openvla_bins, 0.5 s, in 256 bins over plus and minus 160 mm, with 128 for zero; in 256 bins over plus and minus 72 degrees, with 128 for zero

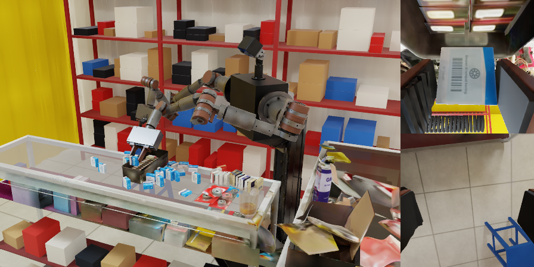R -331 -18 2343, -23 94 23, -84 -31 44, 72. L -286 107 1740, -34 83 -43, 90 15 -41, 40. Camera 801, 0 -94 -34

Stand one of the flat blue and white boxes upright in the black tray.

128 128 128 128 128 128 255 128 143 136 128 128 128 125
